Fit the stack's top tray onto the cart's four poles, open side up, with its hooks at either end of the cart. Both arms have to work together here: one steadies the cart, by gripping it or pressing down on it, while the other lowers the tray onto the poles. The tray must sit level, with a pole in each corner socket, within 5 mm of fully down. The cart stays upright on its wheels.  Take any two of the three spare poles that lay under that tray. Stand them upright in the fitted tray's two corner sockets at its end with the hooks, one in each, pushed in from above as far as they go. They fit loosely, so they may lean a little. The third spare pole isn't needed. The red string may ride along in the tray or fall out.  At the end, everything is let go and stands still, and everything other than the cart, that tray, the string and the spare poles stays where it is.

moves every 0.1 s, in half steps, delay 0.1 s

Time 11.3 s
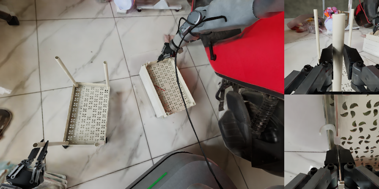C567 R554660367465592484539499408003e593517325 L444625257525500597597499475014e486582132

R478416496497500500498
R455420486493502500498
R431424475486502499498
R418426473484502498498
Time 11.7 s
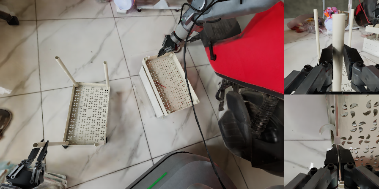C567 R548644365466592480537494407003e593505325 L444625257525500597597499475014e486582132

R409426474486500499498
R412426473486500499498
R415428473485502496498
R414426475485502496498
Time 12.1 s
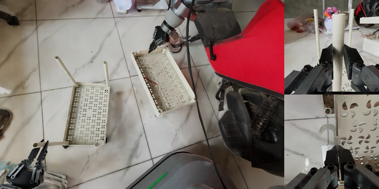C567 R532632360467590472535484408003e587499325 L444625257525500597597499475014e486582132

R413426476487502497498
R414428477487502497498
R413434472491504498498
R413440472496506499498
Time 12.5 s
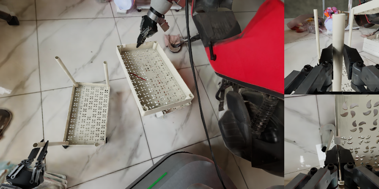C567 R513617354469588464531473409003e579493324 L444625257525500597597499475014e486582132

R424454467500508500498
R431466468504508501498
R441470465504508501498
R438474463507508500498
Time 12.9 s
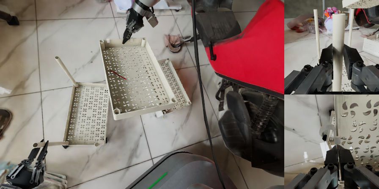C567 R498609348467589468524475406003e575486322 L444625257525500597597499475014e486582132

R436478462510510500498
R436480456512510501498
R438484456513512503498
R438486453513512503498
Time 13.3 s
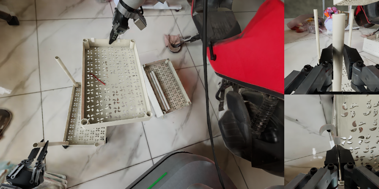C567 R485606343464591481514485402003e572480320 L444625257525500597597499475014e486582132

R438486450514512501498
R461490465509506502498
R463492467507504500498
R458498476510510500498
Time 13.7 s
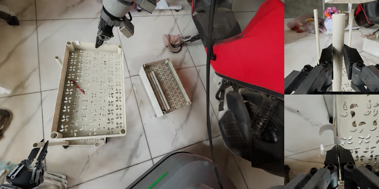C567 R477606337463592492506494400003e569477319 L444625257525500597597499475014e486582132

R449492464509506502498
R462496471509504502498
R472502481
R478508483
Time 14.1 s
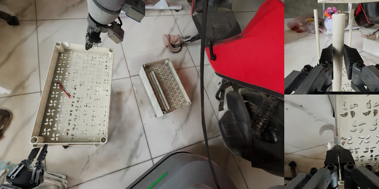C567 R468605332462592499502499400003e565477318 L444625257525500597597499475014e486582132

R483510489
R485506493
R486506495
R485506496
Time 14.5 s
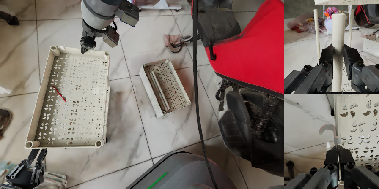C567 R465607330462592499502499400003e562478317 L444625257525500597597499475014e486582132

R486506495500502500498
R486504495
R491500496
R496498499
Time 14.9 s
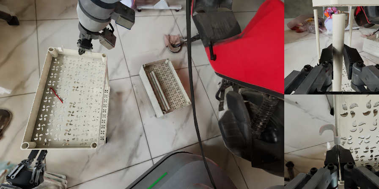C567 R463608329462593499502499400003e560480317 L444625257525500597597499475014e486582132

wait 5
R502506501
R504512501
R504518501
R503520502
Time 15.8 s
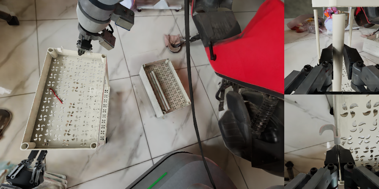C567 R463610329462592499502499400003e560481317 L444625257525500597597499475014e486582132

R502520501
R502518501
R500514500
R500514500
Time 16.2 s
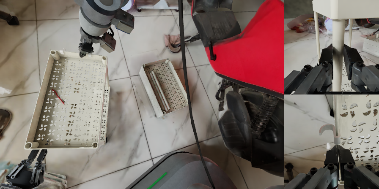C567 R464613330462592499501499400003e559483318 L444625257525500597597499475014e486582132

R500516500e505518506
R500514500e507518508
R500508500
R500504500
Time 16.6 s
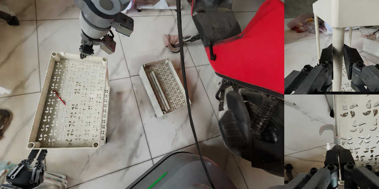C567 R463615329462592499502499400003e560485319 L444625257525500597597499475014e486582132

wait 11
R503502500502498501522
R503500500500498500522
R504500498498500499517
R502498501500500500505
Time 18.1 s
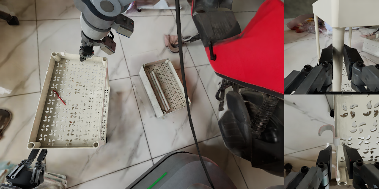C567 R464615329461592499502500400023e560485319 L444625257525500597597499475014e486582132

hold
hold
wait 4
R501462498
R503426500498502499500
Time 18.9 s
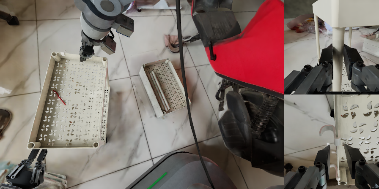C567 R464613329462592499503500400024e562483319 L444625257525500597597499475014e486582132

R524428501497508498500
R548450496495512496500
R548478494496510495500
R550490493495510494500e517464488
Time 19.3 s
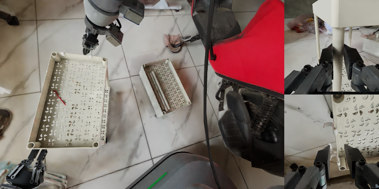C567 R471602330464593499496498400024e568475317 L444625257525500597597499475014e486582132

R564498491493514492500e518460486
R575500497494516491500
R548500496496510495500
R548508494495510494500
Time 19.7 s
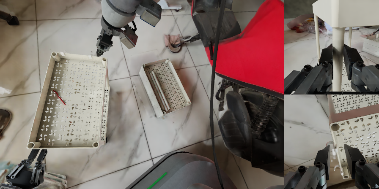C567 R483602329468595498486494401024e573470316 L444625257525500597597499475014e486582132

R560514490492516491500e507478490
R572520492491518488500e505474486
R569528492494516488500
R566536490493518487500
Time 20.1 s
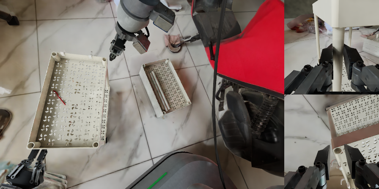C567 R495606327474596497474490404024e575467315 L444625257525500597597499475014e486582132

R565540487493518487500
R540526490496510492500e485492493
R540528490493512492500e478492493
R550534490493516490500
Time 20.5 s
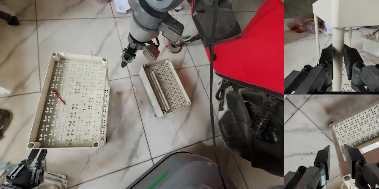C567 R505612325480598495464487408024e575468315 L444625257525500597597499475014e486582132

R563544490493518487500
R540530490494512491500
R540530490494512491500e483506499
R551538489491516488500e479508501
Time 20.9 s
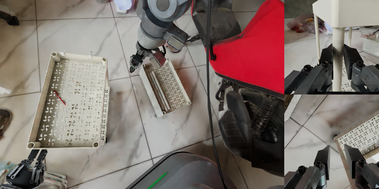C567 R514618323486599492453486413024e574469316 L444625257525500597597499475014e486582132

R565546487491518486500
R542530494496512489500
R540530493494512491500
R550538490493516490500
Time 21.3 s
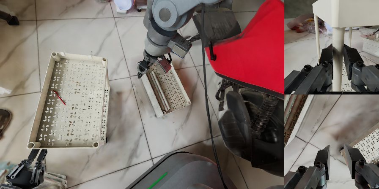C567 R523625321492599489443486419024e571471316 L444625257525500597597499475014e486582132

R564546488491518486500e484524508
R542530492494512491500e479512501
R539528495496510489500
R550536490494516488500
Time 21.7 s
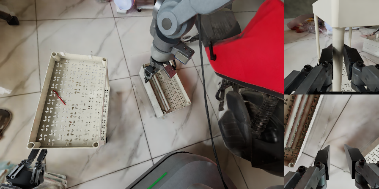C567 R533632319498599484434487426024e570475318 L444625257525500597597499475014e486582132

R562544487493518487500
R542530492494512491500
R540530493494512491500
R549536492493516490500
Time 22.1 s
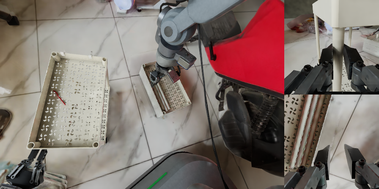C567 R542639317503598480426489433024e569481320 L444625257525500597597499475014e486582132

R564544488491518486500e484536508
R542530494494512491500e479522501
R541530496494512491500
R549536492494516488500
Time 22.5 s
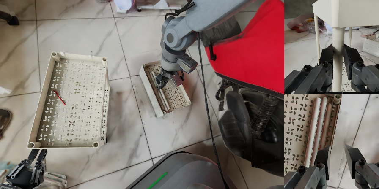C567 R552646316508596475419491442024e568487321 L444625257525500597597499475014e486582132

R558542489493516487500
R542530492494512491500
R534524495496510492500
R529522495496510492500
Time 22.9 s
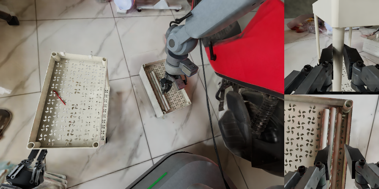C567 R561652314512595470413495450024e568493323 L444625257525500597597499475014e486582132

R531522496496510495500
R525518497496508495500
R521514496496506495500
R515512497
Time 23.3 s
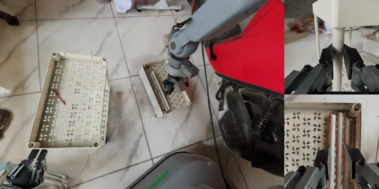C567 R566656313514593467411497455024e569497323 L444625257525500597597499475014e486582132

R514510498500504497500
R512510497498506496500
R513510500498504496500
R514510498498504496500
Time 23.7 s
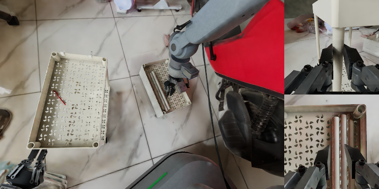C567 R569658312515593465409499458024e569499324 L444625257525500597597499475014e486582132

R508506499
R506502499
Re510500503
hold
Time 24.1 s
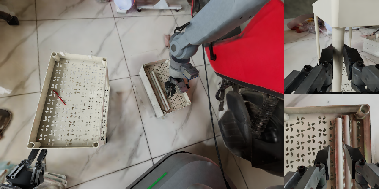C567 R570659312515592465409500459024e569500324 L444625257525500597597499475014e486582132

hold
hold
hold
hold
